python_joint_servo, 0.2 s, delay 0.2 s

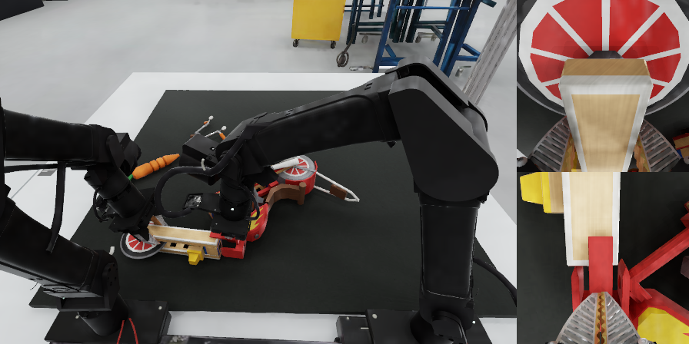R joints 68 110 79 -48 1 -19, 160 78 87, 10 17 -98, 99 -9 8, 0. L joints 3 73 35 -52 18 -80, 173 245 62, 0 -31 -95, 99 -10 4, 31. Camera -195 -3 566, 75 4 -66, 4 -100 -1
right.servo_j([1.189, 1.913, 1.386, -0.839, 0.023, -0.328])
right.gripper.move(0.000)
left.servo_j([0.057, 1.276, 0.614, -0.907, 0.321, -1.403])
left.gripper.move(0.031)

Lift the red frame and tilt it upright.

right.servo_j([1.190, 1.966, 1.342, -0.777, 0.023, -0.323])
right.gripper.move(0.001)
left.servo_j([0.056, 1.279, 0.614, -0.883, 0.330, -1.404])
left.gripper.move(0.000)
